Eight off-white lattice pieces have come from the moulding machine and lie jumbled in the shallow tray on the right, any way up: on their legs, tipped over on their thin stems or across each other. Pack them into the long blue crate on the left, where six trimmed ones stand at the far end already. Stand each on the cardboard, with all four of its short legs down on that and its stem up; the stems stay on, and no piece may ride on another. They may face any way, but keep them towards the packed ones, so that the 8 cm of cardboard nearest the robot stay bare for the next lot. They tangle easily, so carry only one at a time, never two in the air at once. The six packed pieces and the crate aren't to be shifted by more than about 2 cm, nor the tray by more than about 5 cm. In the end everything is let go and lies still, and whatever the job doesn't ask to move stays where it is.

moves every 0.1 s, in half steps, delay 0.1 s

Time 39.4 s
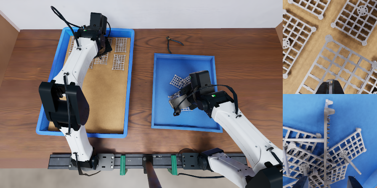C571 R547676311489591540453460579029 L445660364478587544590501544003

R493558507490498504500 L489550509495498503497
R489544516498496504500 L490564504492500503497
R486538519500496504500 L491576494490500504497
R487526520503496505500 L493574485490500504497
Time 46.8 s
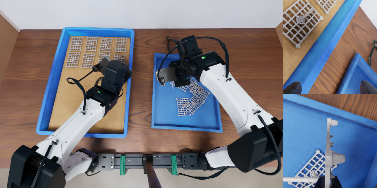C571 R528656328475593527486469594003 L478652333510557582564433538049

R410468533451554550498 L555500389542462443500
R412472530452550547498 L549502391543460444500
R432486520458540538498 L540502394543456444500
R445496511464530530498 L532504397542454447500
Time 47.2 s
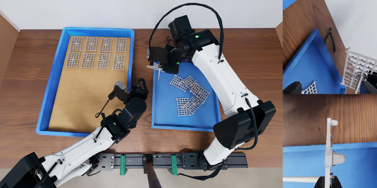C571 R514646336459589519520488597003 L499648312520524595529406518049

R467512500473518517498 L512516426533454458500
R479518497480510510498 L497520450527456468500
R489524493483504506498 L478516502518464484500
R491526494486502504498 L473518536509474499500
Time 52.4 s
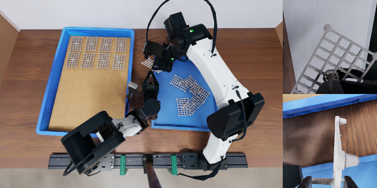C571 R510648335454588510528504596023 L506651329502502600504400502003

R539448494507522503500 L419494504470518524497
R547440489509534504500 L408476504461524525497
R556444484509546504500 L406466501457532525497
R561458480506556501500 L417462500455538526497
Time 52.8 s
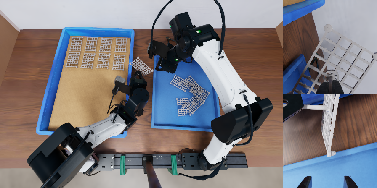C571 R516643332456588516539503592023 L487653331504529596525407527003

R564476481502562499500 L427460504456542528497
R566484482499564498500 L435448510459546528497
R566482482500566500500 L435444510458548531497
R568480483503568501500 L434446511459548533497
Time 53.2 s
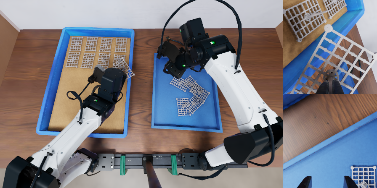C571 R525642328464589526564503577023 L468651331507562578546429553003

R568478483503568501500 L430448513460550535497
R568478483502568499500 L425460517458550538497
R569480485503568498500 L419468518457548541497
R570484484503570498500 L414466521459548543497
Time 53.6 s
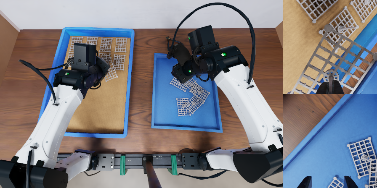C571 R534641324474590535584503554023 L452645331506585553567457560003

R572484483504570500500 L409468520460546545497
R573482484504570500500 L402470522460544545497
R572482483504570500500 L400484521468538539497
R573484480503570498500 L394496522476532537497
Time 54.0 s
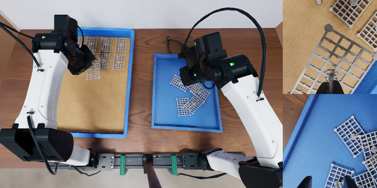C571 R542640321485590540596503529023 L439641333500595531582483554003

R575486476502570496500 L395516514482522528497
R575486476503570498500 L400528511490516521497
R572486478505566497500 L404538506494510513497
R567486479505562497500 L407544507498508511497
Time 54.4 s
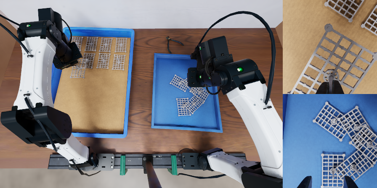C571 R551639316499592540600501498023 L423644337492597523589496546003

R554486485505550497500 L412556499493506507497
R546488490506540498500 L417568496489506505497
R532486494508526497500 L424568496489504502497
R524486497508518497500 L433564495491504501497
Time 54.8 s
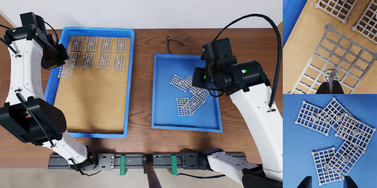C571 R557639314509592539597500477023 L407649339489596525589499546003

R518488495505510497500 L454552494492504498497
R517490497505508497500 L470542493492504498497
R515490498505506497500 L489530493493504497497
R515490498505506497500 L498522494494502499497
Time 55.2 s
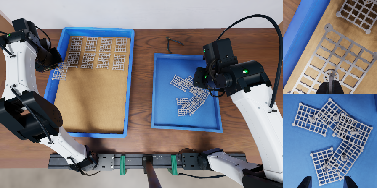C571 R558638313511592539596500473023 L399655339488597523590500544003

R513492499505506497500 L501518494
R509494499 L503518493
R504498500 L503516493
L503518493
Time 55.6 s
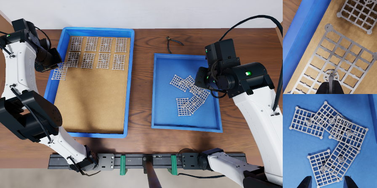C571 R560637313513591540596500471023 L398656340488597523590500544003

L501516494
L501512494
L501508497
hold
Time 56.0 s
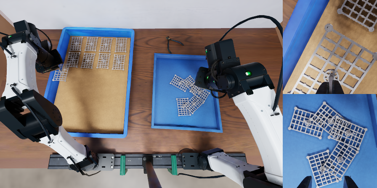C571 R560637313513591540596499470023 L399657339489597522590500544003

hold
hold
R501508502501506502514 L500506500
R502514503503514501514 L500514500
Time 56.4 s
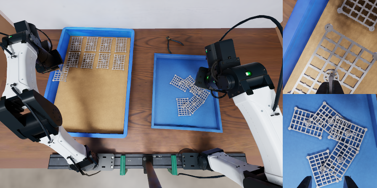C571 R560638313513591540595499470030 L399658339489597522590500544003

R505532508508532497507 L502530499497500502497
R509546511511548495500 L502542499495498503497
R511560510515566493500 L503550498
R513566513516576492500 L500554496495498503497
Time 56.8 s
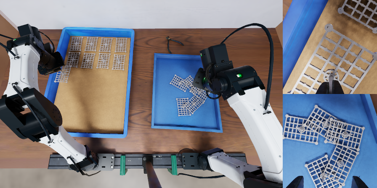C571 R562644314523588541587500451037 L398664339489597521590501544003

R515574516518584491500 L501550494
R518580517520588490500 L502544496
R515576516522588491500 L502534496
R515574516526588488500 L502526499
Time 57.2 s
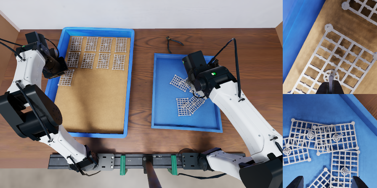C571 R564655315540585533564500423037 L398672338489597520590501544003

R518572517526584488500 L502516499
R518572517526580488500 L503510501
R521562518522562491500 L503506501
R523552521522548493500
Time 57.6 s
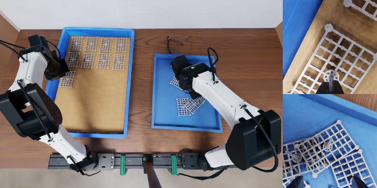C571 R568670316558579518524504403037 L398675338489597520590501544003

R520534520517528497500
R522526517511516495500
R517520508501508494500
R510516501496502493500
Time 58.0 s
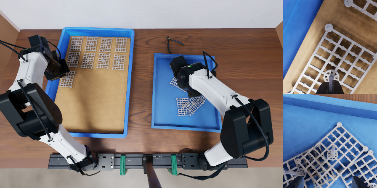C571 R570673318560578518513512402037 L398675338488597520589502545003

R507514500497500495500
R506512501497500495500
R504512500497500495500
R504510500497500495500
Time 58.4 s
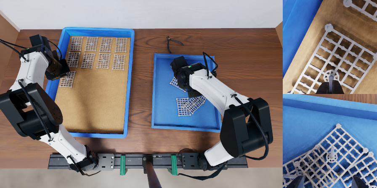C571 R570674318561578517512512401037 L398675338487597519589503545003

R503508501
R503506501
hold
hold
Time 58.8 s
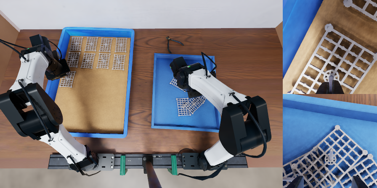C571 R571675318562577516512511401037 L398675338487597519589503545003

hold
hold
R514516491494502499500 L500498500500500500523
R527530483492504498500 L500498500500500500523
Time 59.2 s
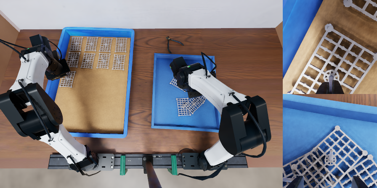C571 R571675318562577516512511401037 L398675338487597519589503545010

R535540485492502498500 L500490500500500500534
R533540493492500498500 L500480500500500500519
R528536503494496499500 L502454499501500502509
R524534508496494498500 L500426500
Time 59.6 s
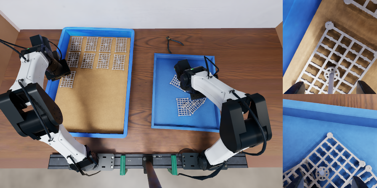C571 R576681317563577513508510401037 L399675337488598517589503545043

R519526507497492499500 L496394512509500504500
R514518508497492499500 L493372519512500504500
R509510506496492500500 L493380519515500505500
R504508507496492500500 L492398517515500505500
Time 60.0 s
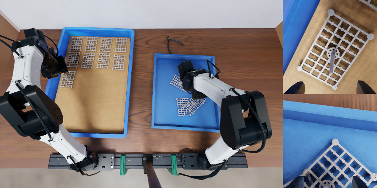C571 R579686320562577516510512401037 L399662337489598515589503545043

R501506502496494500500 L495432510512500504500
R499504498496496500500 L495450510509500504500
R498504497 L495462508508500502500
R499504498 L495464508509500504500
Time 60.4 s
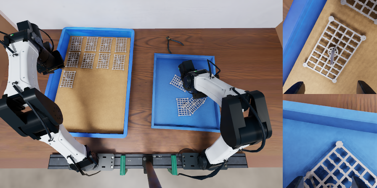C571 R580686320562577516511512401037 L399658337488598516589503545043

R499502498497496499463 L496468505508500502500
R499502498497496499463 L496470505507500503500
R499502498497498499486 L496470505507500503500
L498476504506500501500
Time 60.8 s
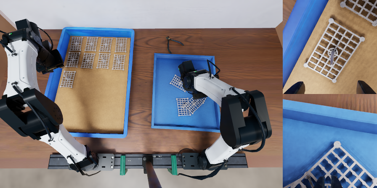C571 R580686320562576516512511401003 L399656338488598518589503545043

L499484498
L499488498
R498496501 L499490498
R498492501 L499490498
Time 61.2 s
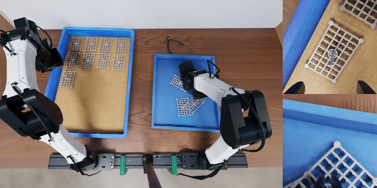C571 R580686320562576516512511401003 L399655338488598518589503545043

R498484501 L500490500
R498474504 L500492500
R497464507
R495458510507500503497
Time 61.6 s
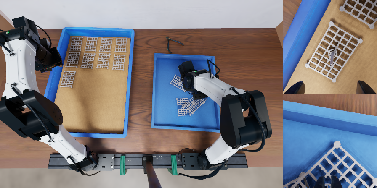C571 R580686319563576514512508401003 L399654338487597519589503545043

R494456516509500504497
R494454520512500504497
R492458521512500504497
R492462521512500504497
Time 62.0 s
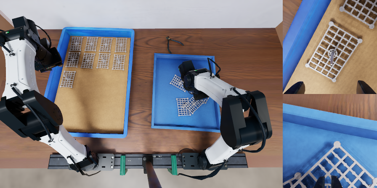C571 R580684318564576512512505401003 L399654338487597519589503545043

R493464519512500504497
R493466519512500504497
R493466519512500504497
R495472518512500504497
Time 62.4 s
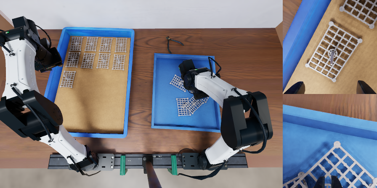C571 R580682319563577514512508401003 L399654338487597519589503545043

R496484509507500503497
R498496504
hold
hold
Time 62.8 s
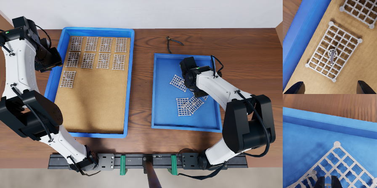C571 R580680320562577516512511401003 L399654338487597519589503545043

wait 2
R502494499 L500500500503508501500
R500488500 L501500502507514500500
R500466500 L503498501515534502500
R501446502 L506502494520550502500
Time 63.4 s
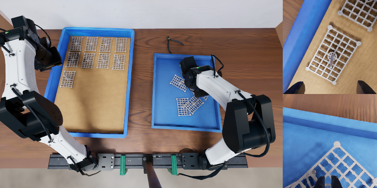C571 R580679320562577515512509401003 L399653340487596524591503541043

R499416506 L505504490519562500500
R497398507507498500497 L507508489519570500500
R474400512507488500497 L510514494515560498500
R452408514506478498497 L515516493511550498500
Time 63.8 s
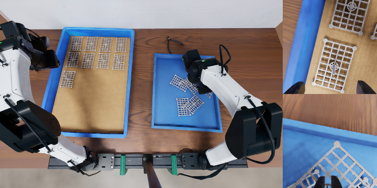C571 R579663320562577516513510401003 L398650340494591540599501512043

R409440517504458495497 L514518496507534496500
R374464521503440493497 L513518494502520496500
R351482519501428490497 L507516493500510496500
R344486523501424490497 L505516492500506496500
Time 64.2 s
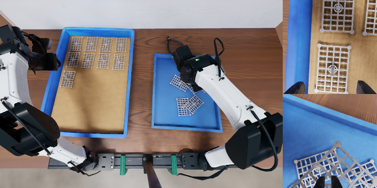C571 R561656323555576534539512409003 L399650340499590543600501499043

R343488521501422487497 L503516493
R341488522501420487497 L503516493
R339490522500420486497 L501512494
R338498520498418482497 L502508496
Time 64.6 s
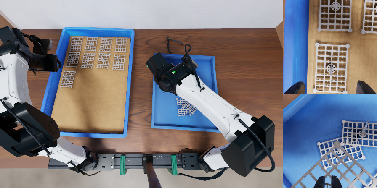C571 R534652328537573557573515434003 L400652339501590543600499498043

R334508518494416480497 L502504499
R332520514493416478497
R327520515493414478497
R326520513494412480497
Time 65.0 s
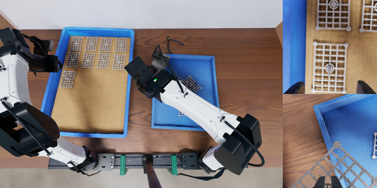C571 R507650332513570570595512470003 L400652339502590543600499498043

R322520511494410480497
R321522509494410480497
R317524507495408482497
R313526505497408483497
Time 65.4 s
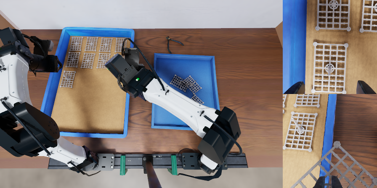C571 R480649337487570570599507512003 L400652339502590543600499498043

R317528502498410485497
R318534497498410485497
R347550490498424485497
R371562487497436488497
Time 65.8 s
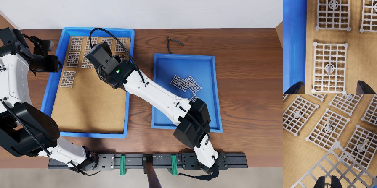C571 R453648341463570561587502550003 L400652339502590543600499498043

R413566482496456490497
R442562483497472495497
R463548483496484498497
R471536485497488499497
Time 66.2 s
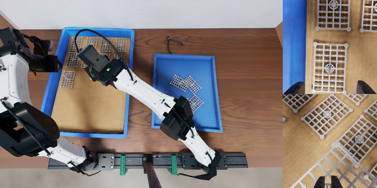C571 R445654340457572555578499562003 L400652339502590543600499498043

R476536484496492498497
R477538486496492498497
R477538486494492499497
R479538485494492499497
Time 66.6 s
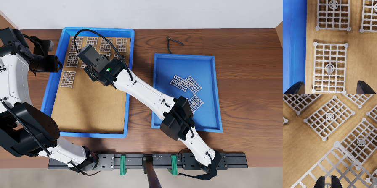C571 R444654340456571555577499564003 L400652339502590543600499498043

R483534487496494498497
R489524490
R497516495
R503510501
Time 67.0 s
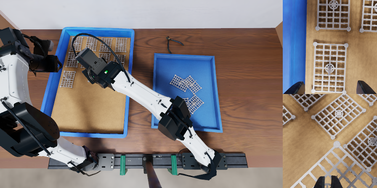C571 R441657338454572552575500566003 L400652339502590543600499498043

R504510502
R504510502
R504510502
R504508502
R504506502
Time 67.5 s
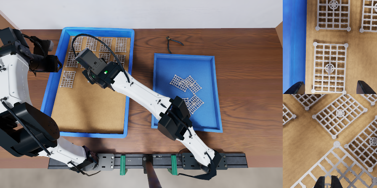C571 R441658338454572552575500566003 L400652339502590543600499498043

R504502502
hold
hold
hold
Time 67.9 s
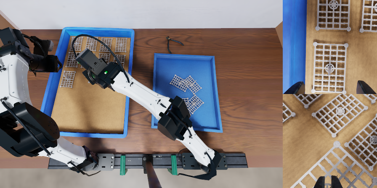C571 R442658338455573552575500566003 L400652339502590543600499498043

R501508502
R500516500
R502536499498502501497
R503546501
R504552500
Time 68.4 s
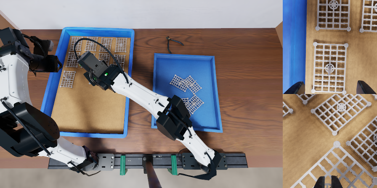C571 R441664338455573552575500566003 L400652339502590543600499498043

R503544498
R502532499
R502522499
R502510499
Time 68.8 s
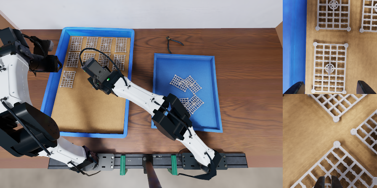C571 R442674338455573551575500566003 L400652339502590543600499498043

R502504499
hold
R500494500
R500494500
